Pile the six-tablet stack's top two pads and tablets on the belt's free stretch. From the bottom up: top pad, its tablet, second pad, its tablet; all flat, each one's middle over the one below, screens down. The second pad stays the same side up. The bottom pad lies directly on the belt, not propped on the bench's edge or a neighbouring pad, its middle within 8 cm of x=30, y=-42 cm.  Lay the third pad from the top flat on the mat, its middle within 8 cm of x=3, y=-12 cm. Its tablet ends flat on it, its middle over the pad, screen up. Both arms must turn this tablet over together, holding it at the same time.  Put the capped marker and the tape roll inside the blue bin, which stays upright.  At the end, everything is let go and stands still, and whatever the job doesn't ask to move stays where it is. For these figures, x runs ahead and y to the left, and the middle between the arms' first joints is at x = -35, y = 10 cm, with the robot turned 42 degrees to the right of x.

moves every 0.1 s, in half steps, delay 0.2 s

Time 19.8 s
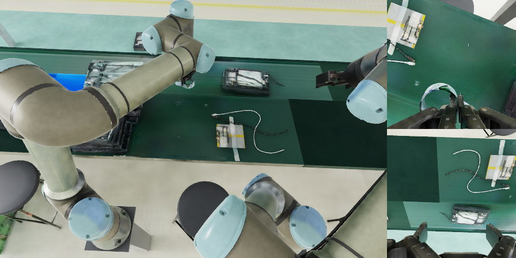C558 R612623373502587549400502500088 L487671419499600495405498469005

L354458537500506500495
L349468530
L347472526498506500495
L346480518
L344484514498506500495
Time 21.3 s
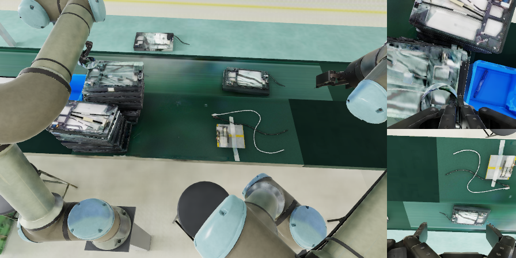C558 R612623373502587549400502500088 L379660431499600493402497482005

L345510504498506500495
L347520504498506500495
L379564501
L409598502
L460606500
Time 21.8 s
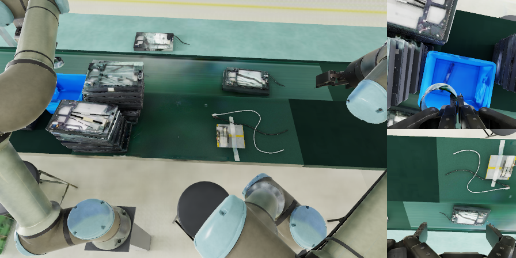C558 R612623373502587549400502500088 L348664432499600491401497486005

L486588501
L504548500
L502522500
hold
hold
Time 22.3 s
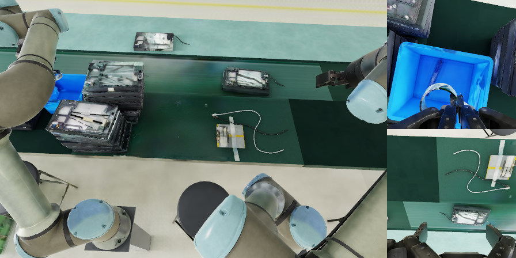C558 R612623373502587549400502500088 L343681432499600491401497486005

hold
L504522498
L508542499
L514582497
L518604498
L514626497
L508626499
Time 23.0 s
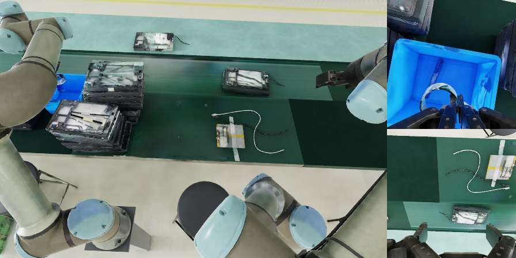C558 R612623373502587549400502500088 L345693431499600491401497486005

L502616498
L502602498
L502576498
L502560498
L502532498
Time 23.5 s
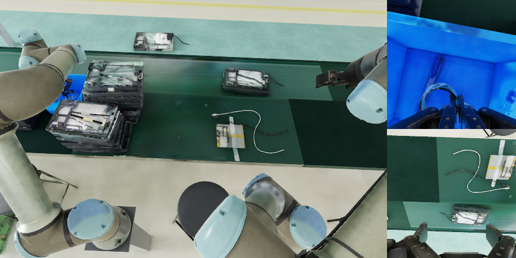C558 R612623373502587549400502500087 L346718431499600491401497486005

L502516500
L500504500500500500523
L500504500500500500523
L500502500500500500523
L502502500500500500512
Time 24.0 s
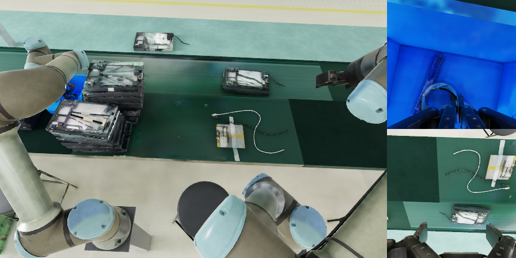C558 R612623373502587549400502500087 L346722431499600491401497486021

hold
hold
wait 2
R484506499493492509500 L498474498
R466512497484484519500 L498446498
R438520496473470534495 L494392497
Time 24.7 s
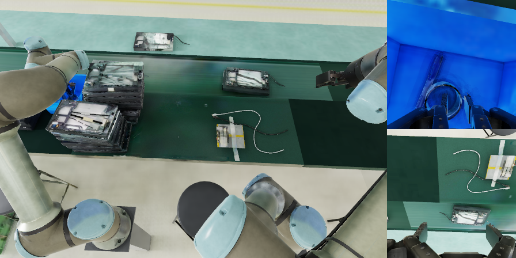C558 R611624373501587548400501500087 L346721431499600491401497486028

R420528495466464543495 L492362497
R404532493465460555491 L490338497
R400532493466462561500 L492336495
R396532495472466568492 L491346467502480502500
R394532494474470570500 L491362439504460502500
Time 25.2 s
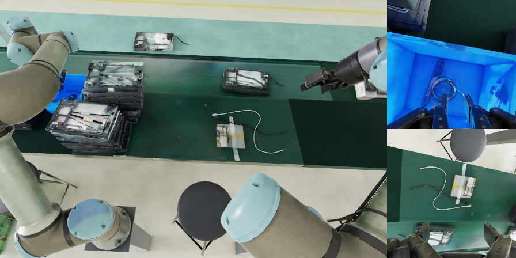C558 R593630371459589521410463477078 L345692430499600491401497486028

R388534494477478574492 L492412407504436502510
R384534494479484576495 L495452395506426503510
R372540494481496579490 L496488385506420503515
R364542496481502577494 L496492387506420503506
R354548495480512570488 L504502390506420503510
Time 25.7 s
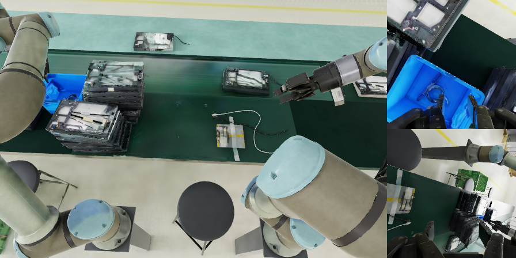C558 R564638369411545497456413478067 L343674408500600494422497438041

R350550494480516564493 L512506393506418503505
R348552494479520550488 L529516402506422503506
R348552496480520540493 L542522411506424503500
R348552494484518525493 L546524434504438502500
R348554494486516517500 L541520451504452502500
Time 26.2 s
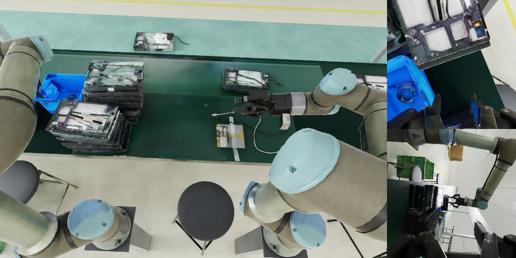C558 R533649369400506505494400494051 L348677387501600498468498405049

R348554494493512507500 L522510478502476500500
R350556494496512504500 L509502491502490500500
R348556494500510500500
R348556492500510500500
R348556494500512500500
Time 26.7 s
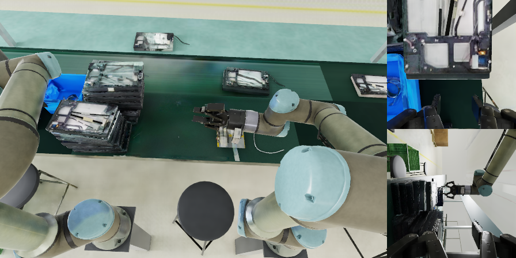C558 R498661367401499515501400500050 L353680381500600500489500401049

R348556494498514500500
R348556494500516498500
R348556494500516498500
R348556494500518498500
R348556496500520500500
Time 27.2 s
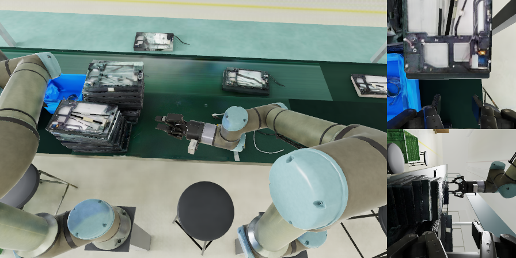C558 R463674366404500526500400500050 L353680381500600500489500401049

R361548507500516500500
R376540521500510500500
R401530531
R417526529
R456514516
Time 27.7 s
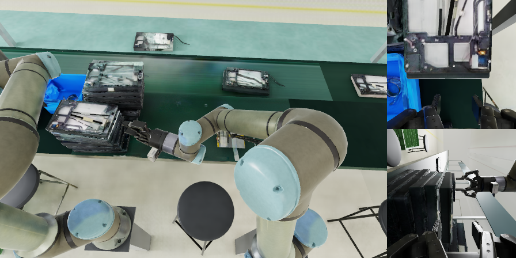C558 R433684369407500536500400500050 L353679381500600500489500401049

R481506506
hold
hold
hold
R487496507 L504524500
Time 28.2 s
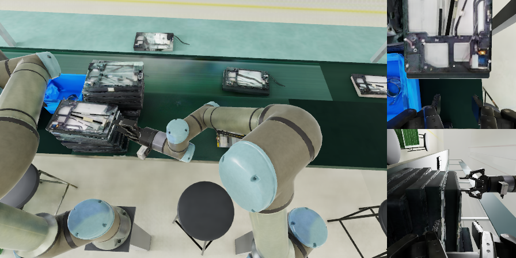C558 R427686371407500536500400500050 L353679381500600500489500401049

R474492516500496500500 L508548501500498500500
R479494512 L520560500
R491500505 L528554499
L538532499
L542516498
L546502498
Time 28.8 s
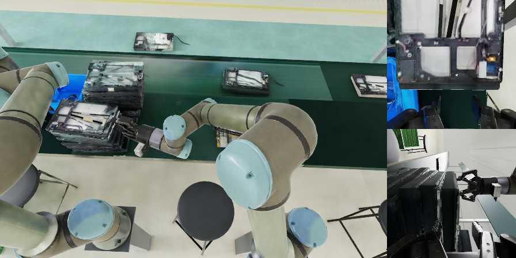C558 R424684373406500535500400500050 L357689382500600500490500401049

L547502496
L547502496
L545504496
L528504497
L512504497
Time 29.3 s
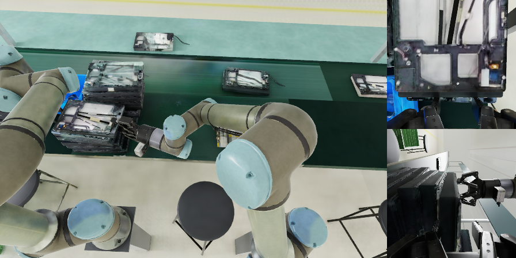C558 R424685373406500535500400500050 L367689382500600500490500401049

R500500500500500500460 L476496498
R502500498500500500460 L448490499
R504500498500500500460 L428486499
R504500498500500500468 L428488499
R502498498500500500476 L456494500
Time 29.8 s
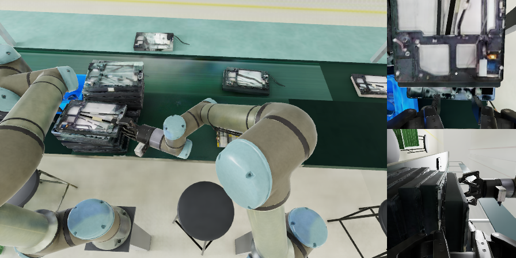C558 R424685373406500535500400500024 L361687382500600500490500401049

R500496498500500500476 L480498500
R500496498500500500477
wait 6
R517486491
R532472483
R576474461
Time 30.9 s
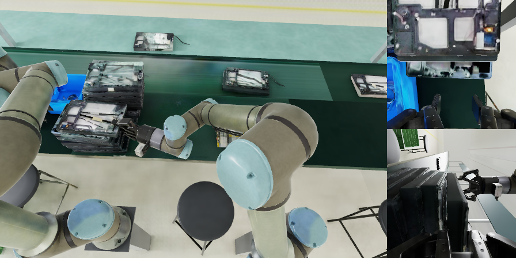C558 R425684372406500535500400500023 L355686382500600500490500401049

R606490443500502500490
R638500442500504500490
R643498453
R653496476502504500490
R654498488502504500490
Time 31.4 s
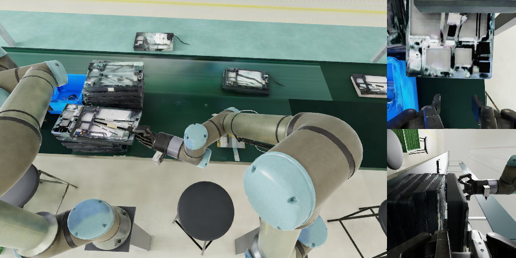C558 R449681361407501536499400501023 L355686382500600500490500401049

R657498500502506500490
R657500500
R653502520500504500490
R649506538
R630510576498504496490
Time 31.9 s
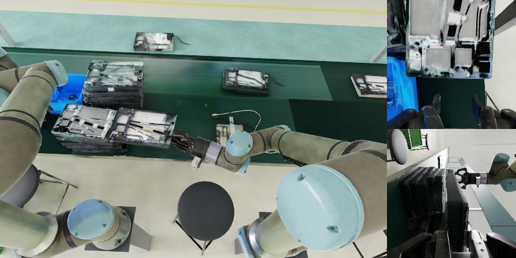C558 R484681360408500539500400500023 L355686382500600500490500401049

R611514600499502492490
R572520633499500490490
R549524643499500492490
R520526652499498492490
R512524654499498490490
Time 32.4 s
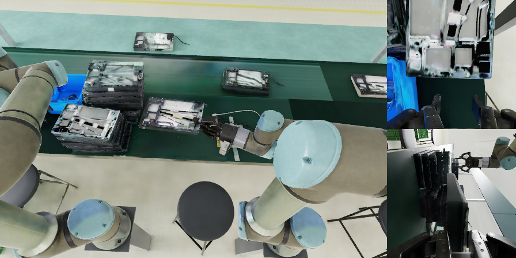C558 R507684384408505540494400501023 L355686382500600500490500401049

R504526655499498490490
R504526653497498490490
R504528653497498490490
R502526655499498490490
R502526653499498490490
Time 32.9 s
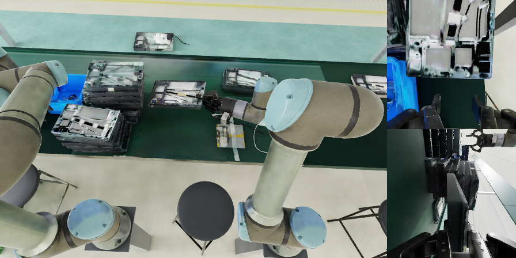C558 R509689419409513538486401502023 L355686382500600500490500401049

R502526653499498490490
R504528653497498490490
R502530653497498490490
R503536645497498492490
R502542637499498492490
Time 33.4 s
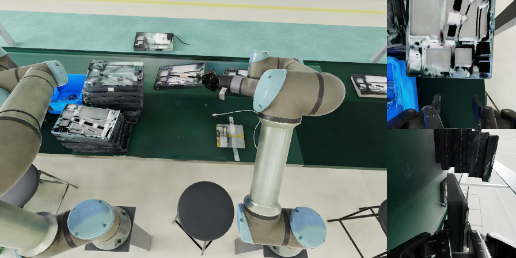C558 R509695454410521537478402503023 L355686382500600500490500401049

R502564591
R501578550
R501576512
R499558506
R500530500
